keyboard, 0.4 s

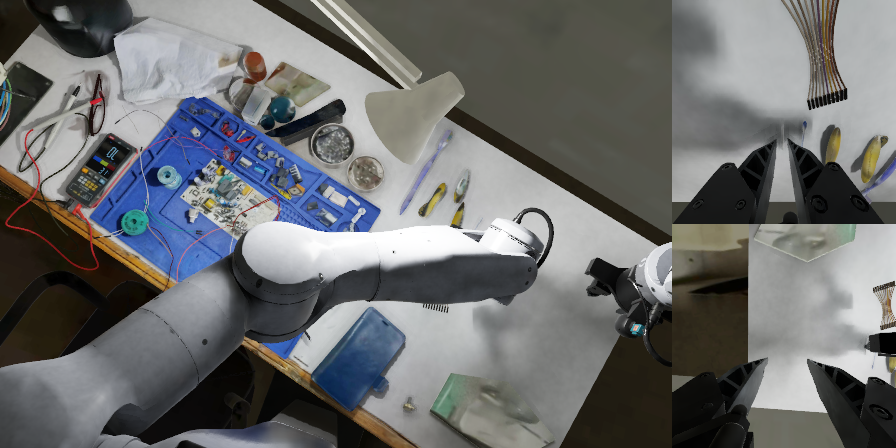R 413 833 91, -3 100 -4, -84 0 54, 45. L 261 948 202, 17 95 26, -84 1 54, 12. Camera 965, 0 97 25, 100 0 0

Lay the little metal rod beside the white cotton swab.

L> a1 r9 s1
